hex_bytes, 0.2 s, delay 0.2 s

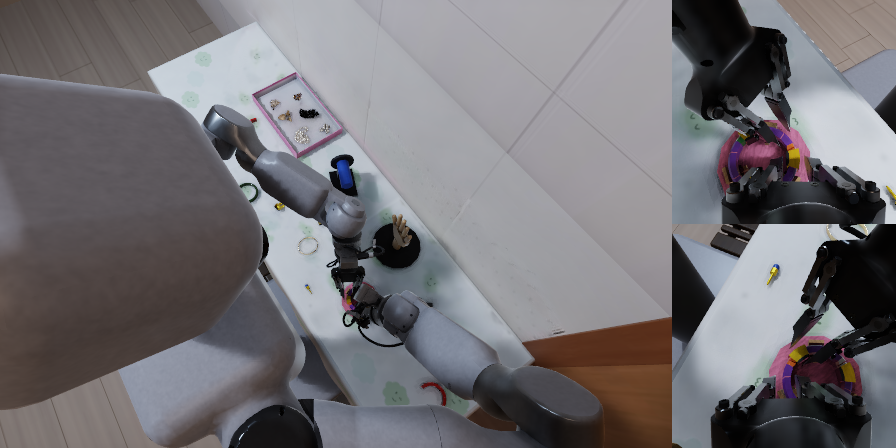R 54 1076 172, -32 93 18, 51 0 86, 21. L 37 1072 204, 4 87 -50, -100 1 -6, 23. Camera 1105, 0 93 38, 100 0 0

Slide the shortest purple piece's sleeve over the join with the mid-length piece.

7FE8057FF800800800FFF7F980180D80C7FF7EAFFF
